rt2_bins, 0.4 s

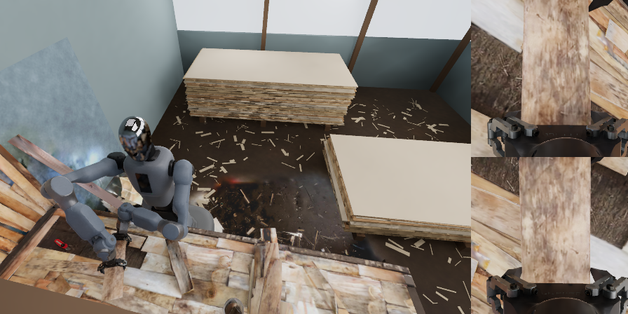R 475 -139 84, 14 -14 -98, -37 91 -18, 102. L 331 -213 53, 42 -31 -85, 33 -82 46, 102. Camera 855 617 1481, -71 -9 -70, -12 99 0

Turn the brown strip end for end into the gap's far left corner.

0 128 128 128 127 128 128 29 128 128 128 128 128 128 0
